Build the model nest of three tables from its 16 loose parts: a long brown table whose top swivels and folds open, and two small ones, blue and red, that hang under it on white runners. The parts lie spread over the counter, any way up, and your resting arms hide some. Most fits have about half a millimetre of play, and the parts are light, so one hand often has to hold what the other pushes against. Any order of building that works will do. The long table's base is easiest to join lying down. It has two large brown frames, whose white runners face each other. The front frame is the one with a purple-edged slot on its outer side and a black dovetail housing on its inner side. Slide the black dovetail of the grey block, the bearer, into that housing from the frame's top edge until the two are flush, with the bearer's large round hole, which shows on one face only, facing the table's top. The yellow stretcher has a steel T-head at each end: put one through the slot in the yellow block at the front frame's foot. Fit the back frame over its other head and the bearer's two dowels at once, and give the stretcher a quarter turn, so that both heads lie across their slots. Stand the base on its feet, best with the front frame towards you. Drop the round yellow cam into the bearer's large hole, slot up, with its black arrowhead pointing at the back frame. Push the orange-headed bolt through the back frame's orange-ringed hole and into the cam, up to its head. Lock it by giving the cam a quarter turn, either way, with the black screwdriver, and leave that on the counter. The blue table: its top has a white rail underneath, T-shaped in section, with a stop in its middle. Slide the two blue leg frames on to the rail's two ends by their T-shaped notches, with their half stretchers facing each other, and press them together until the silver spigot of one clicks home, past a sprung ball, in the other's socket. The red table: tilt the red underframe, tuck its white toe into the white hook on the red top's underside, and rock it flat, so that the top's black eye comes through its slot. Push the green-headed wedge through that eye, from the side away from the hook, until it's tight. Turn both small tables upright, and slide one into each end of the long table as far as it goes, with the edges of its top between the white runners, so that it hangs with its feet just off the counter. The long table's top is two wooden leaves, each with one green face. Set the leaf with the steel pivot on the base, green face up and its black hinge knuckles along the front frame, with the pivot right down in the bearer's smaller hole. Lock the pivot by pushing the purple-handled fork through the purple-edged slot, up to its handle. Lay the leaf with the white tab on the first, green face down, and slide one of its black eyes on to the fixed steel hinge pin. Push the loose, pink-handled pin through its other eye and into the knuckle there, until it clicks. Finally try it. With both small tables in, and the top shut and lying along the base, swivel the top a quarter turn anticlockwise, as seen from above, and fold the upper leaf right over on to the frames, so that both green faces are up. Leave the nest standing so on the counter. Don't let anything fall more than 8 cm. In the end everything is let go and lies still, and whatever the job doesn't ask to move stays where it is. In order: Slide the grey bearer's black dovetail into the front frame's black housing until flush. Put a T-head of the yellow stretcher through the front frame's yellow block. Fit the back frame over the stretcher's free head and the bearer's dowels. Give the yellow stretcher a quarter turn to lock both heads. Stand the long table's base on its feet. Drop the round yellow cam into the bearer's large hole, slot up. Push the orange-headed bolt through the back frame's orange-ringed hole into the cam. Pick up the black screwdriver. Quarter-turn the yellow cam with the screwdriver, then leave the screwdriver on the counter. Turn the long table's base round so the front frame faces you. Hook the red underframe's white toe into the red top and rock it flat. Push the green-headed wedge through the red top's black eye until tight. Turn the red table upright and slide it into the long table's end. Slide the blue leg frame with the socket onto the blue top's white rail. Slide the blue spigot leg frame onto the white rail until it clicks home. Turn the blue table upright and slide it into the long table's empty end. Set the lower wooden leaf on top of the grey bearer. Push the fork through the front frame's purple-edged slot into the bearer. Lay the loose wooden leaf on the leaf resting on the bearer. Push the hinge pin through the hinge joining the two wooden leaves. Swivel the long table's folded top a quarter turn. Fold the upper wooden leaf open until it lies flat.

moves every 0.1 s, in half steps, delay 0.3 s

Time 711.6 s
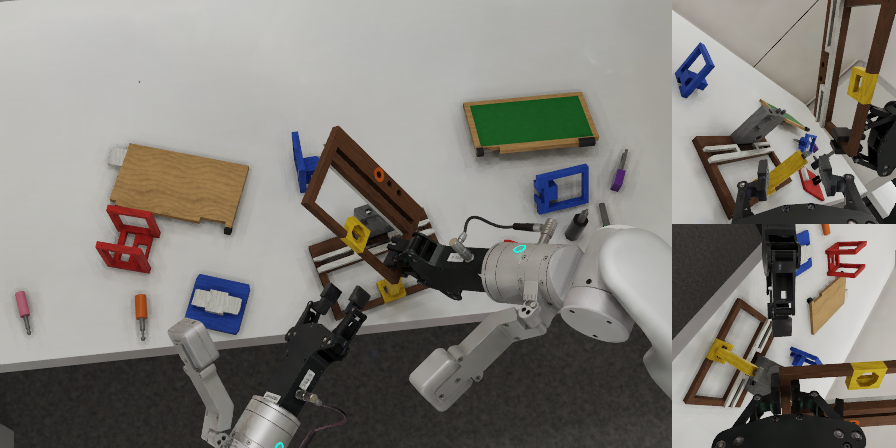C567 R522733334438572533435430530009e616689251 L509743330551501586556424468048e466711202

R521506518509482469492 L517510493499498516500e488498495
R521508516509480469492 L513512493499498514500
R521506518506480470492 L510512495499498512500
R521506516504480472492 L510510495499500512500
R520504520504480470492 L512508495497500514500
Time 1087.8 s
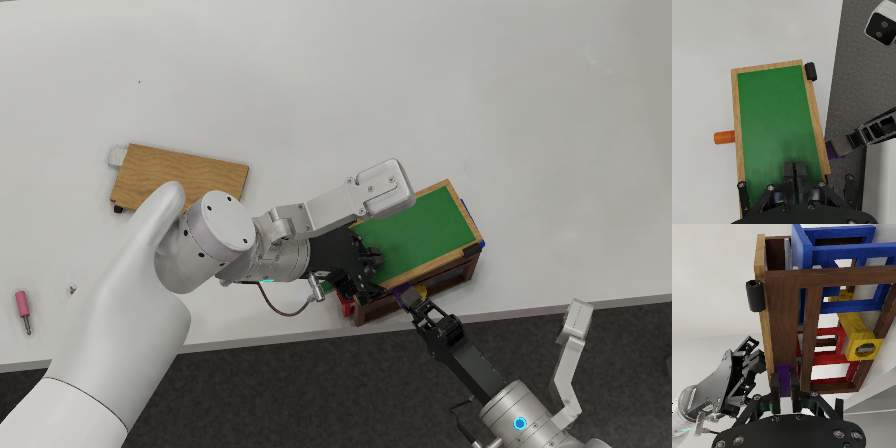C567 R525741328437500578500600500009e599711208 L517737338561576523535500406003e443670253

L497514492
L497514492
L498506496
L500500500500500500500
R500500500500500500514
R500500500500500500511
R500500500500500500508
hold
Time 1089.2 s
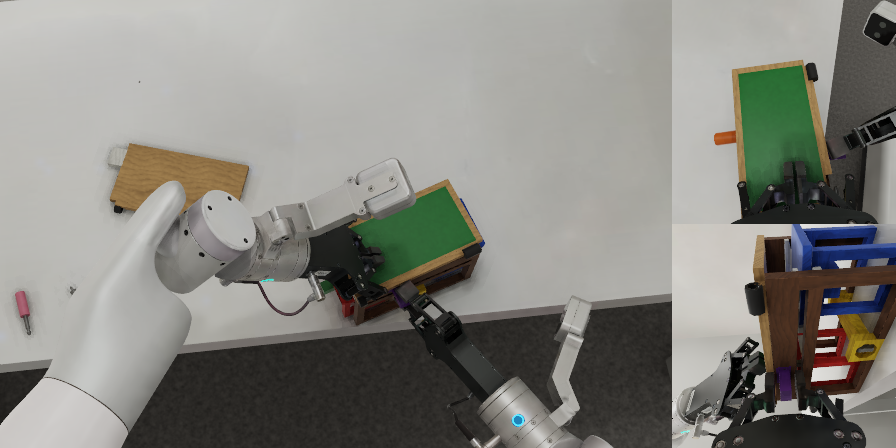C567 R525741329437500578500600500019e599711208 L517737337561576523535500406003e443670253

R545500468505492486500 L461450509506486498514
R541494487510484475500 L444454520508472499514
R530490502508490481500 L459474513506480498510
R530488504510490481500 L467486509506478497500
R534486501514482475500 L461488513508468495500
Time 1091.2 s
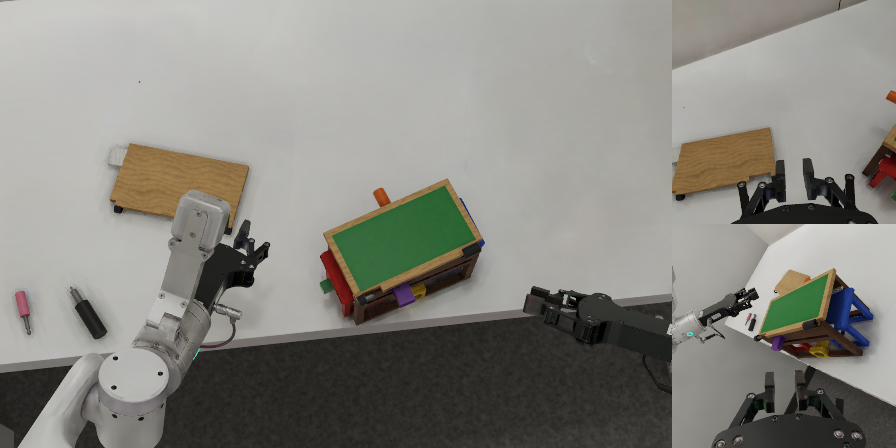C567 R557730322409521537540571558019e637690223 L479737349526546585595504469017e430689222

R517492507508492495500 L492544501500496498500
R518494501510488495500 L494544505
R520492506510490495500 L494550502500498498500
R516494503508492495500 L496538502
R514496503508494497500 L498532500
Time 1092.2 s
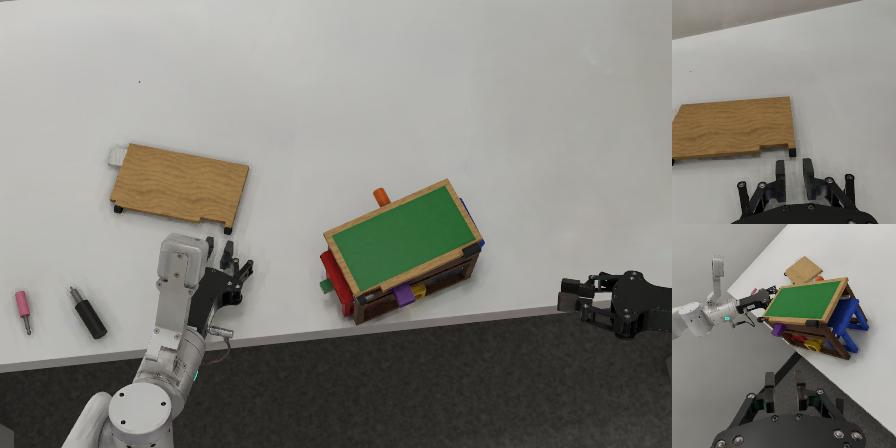C567 R564726322406524523533556576019e639684230 L472758350520541589598500478017e440696223

R516494503508490497500
R514494505508494497500
R506498502
hold
Re506492504
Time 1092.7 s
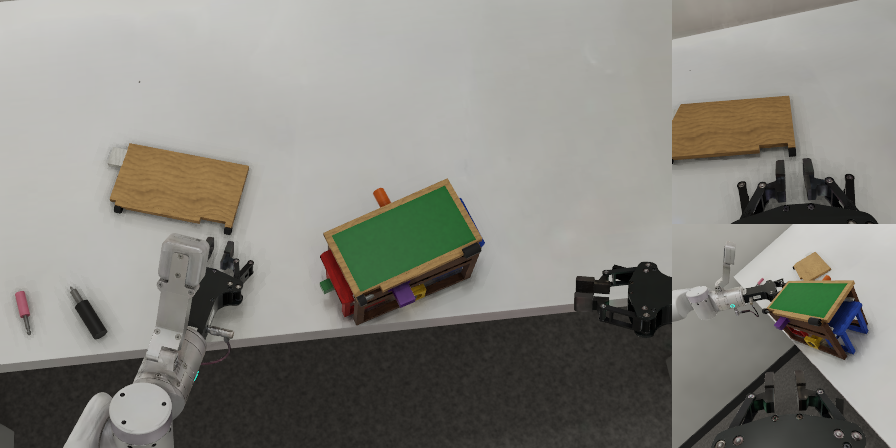C567 R568725322405525517527549583019e638683234 L472758350520541589597501478017e441697223

Re506492504
R504500502
hold
hold
hold
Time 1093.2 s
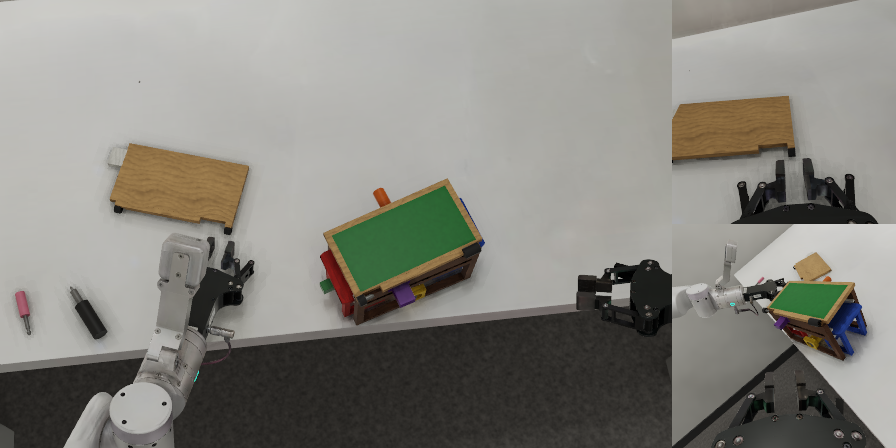C567 R568725322405525516527548584019e639682235 L473758350520541589597500478017e441697223

hold
hold
hold
L503506514
L506510523
L506510523502500500500
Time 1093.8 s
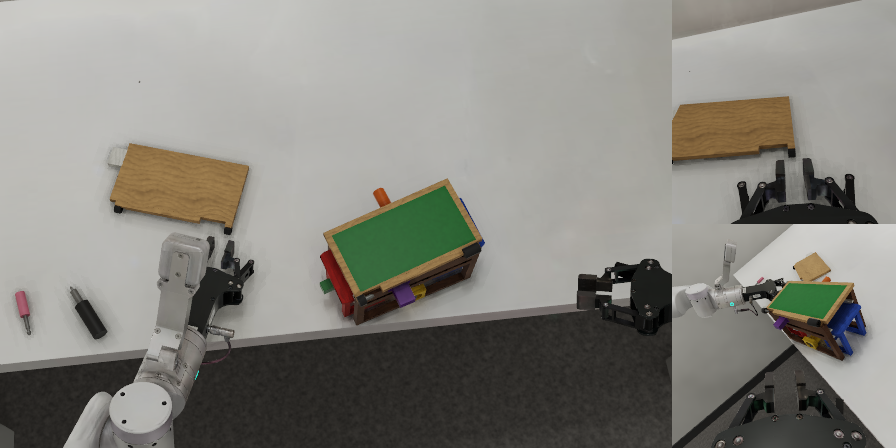C567 R568725322405525516527548584019e639681235 L473758350520541589597500478017e441697223

L505510516
L503510514
L503508512
L503508512
L503508510
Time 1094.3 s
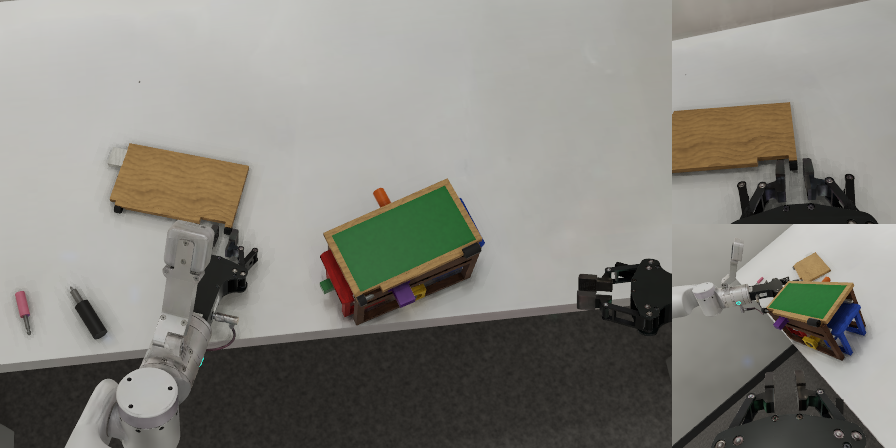C567 R568725322405525516527548584019e639681235 L474760355520540589597500478017e445697228

L503506508
L503506508
L502504504500500500483
L500502500500500500483
L500504498500500500492
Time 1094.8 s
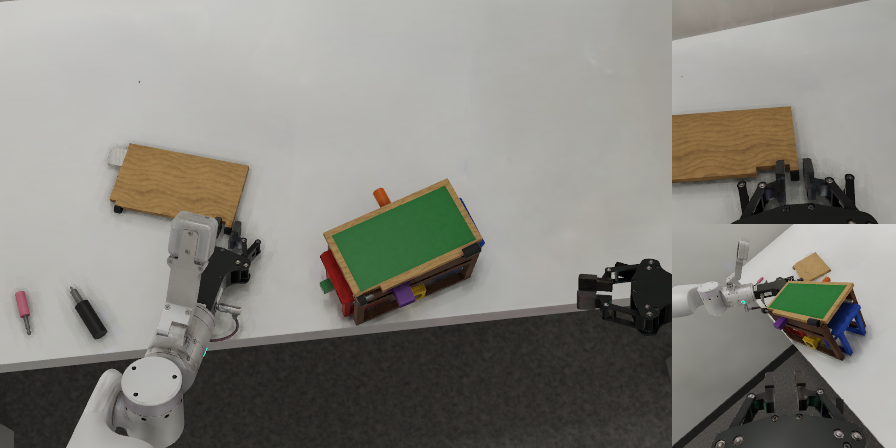C567 R568725322405525516527548584019e639681235 L474761358520540589597500478017e448697231

L500504498500500500493
L500504498500500500493
L500504498500500500493
hold
hold
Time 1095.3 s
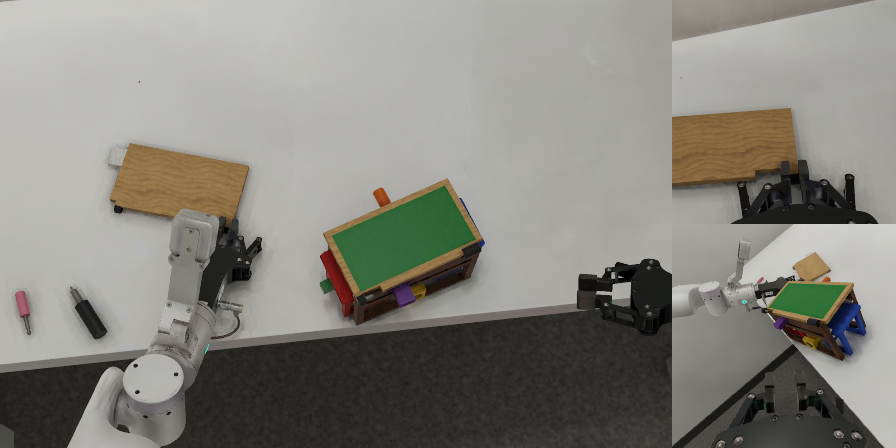C567 R568725322405525516527548584019e639681235 L475761359520540590598500478008e449697232

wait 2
L506460495
L513420489
L525394488504496500493
L535396487504494500493
L556408482504492498493
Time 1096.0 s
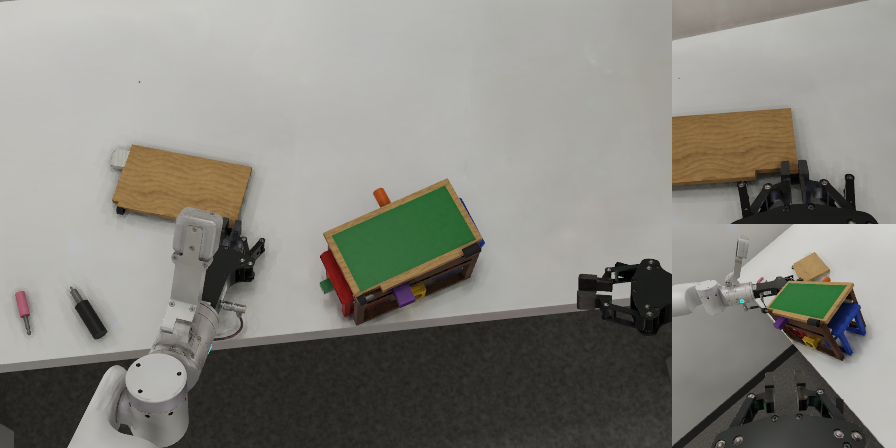C567 R568725322405525516527548584019e639681235 L476757357520541589597500478008e447697230

L560414481504488498493
L568436477504488498493
L568450479504490498493
L560464479502490498493
L562470479504488498493
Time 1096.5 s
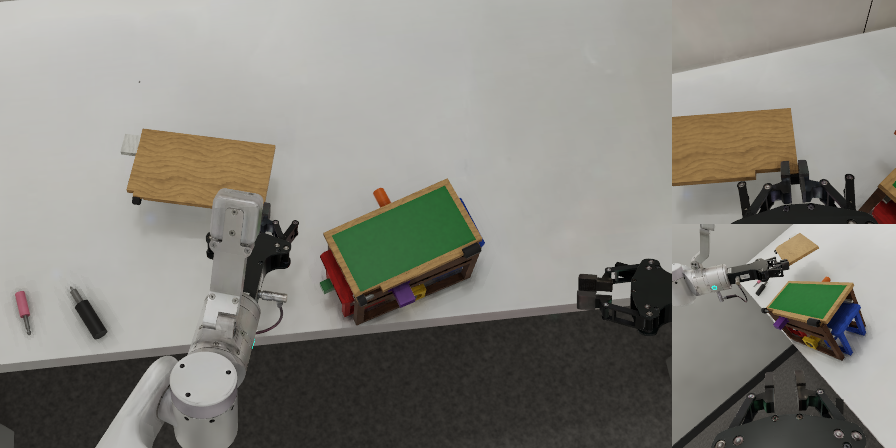C567 R568725322405525516527548584019e639681235 L487736353512540591599501486008e442697224

L566474477504488498493
L568480477504490498493
L566484477504488498493
L568490475504486498493e571524496
L568492477502488498493
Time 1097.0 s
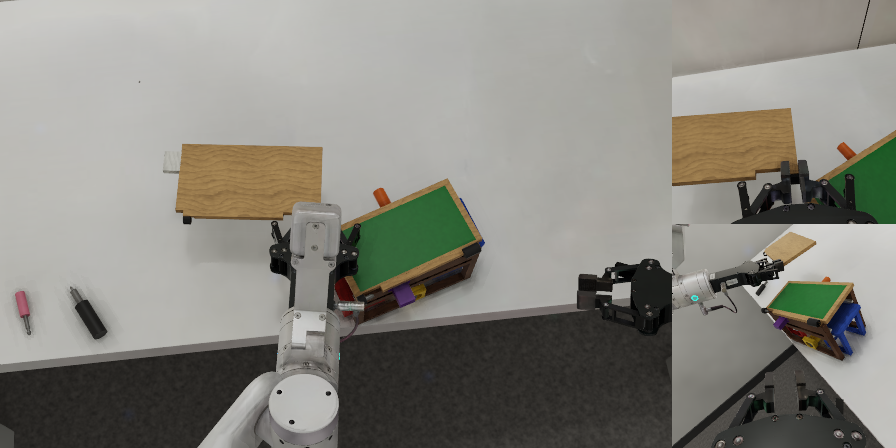C567 R568725322405525516527548584019e639681235 L503729347502538592600501497008e453702224

L566502477502488498493
L564504477504488498493
L560506477502490498493
L537502487502494498493
L527504492502496498493
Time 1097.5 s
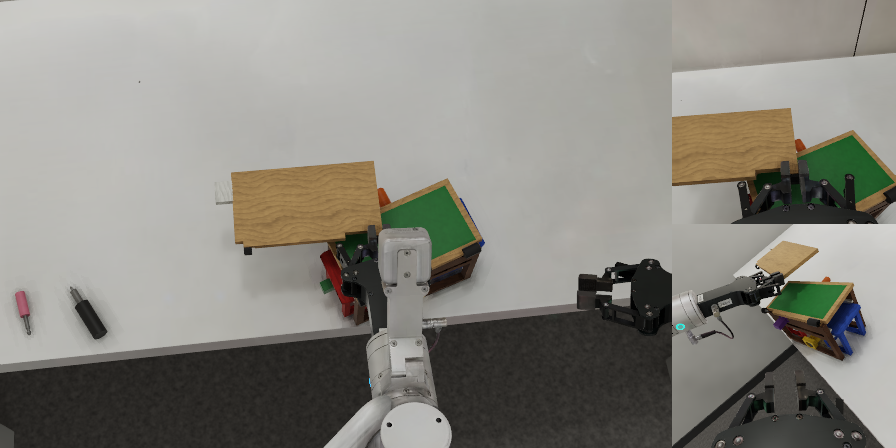C567 R568725322405525516527548584019e639681235 L519728341491535593600501509008e468707223

L523508492502494500493e515494513
L527508490e515494515
L522500496502498500493
L516500497502496500493
L514498497
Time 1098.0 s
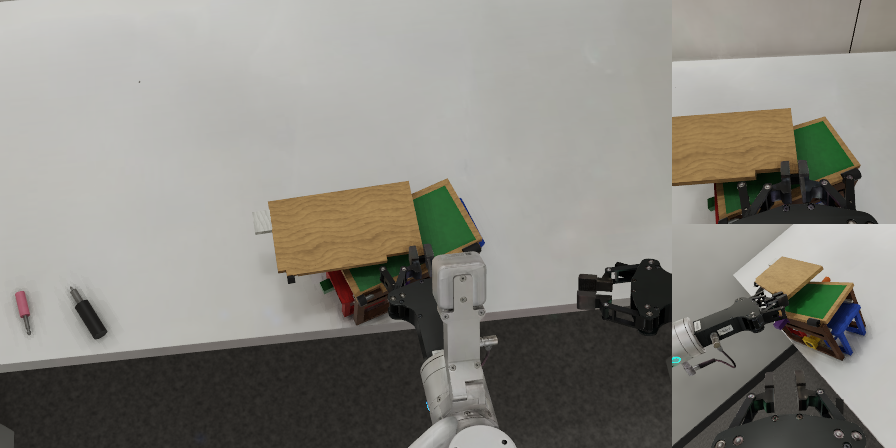C567 R568725322405525516527548584019e639681235 L529731337487535593599500514008e477707224

L512500497
L510500499502496498493
L510500497e507494513
L510500497e501494512
L502494502
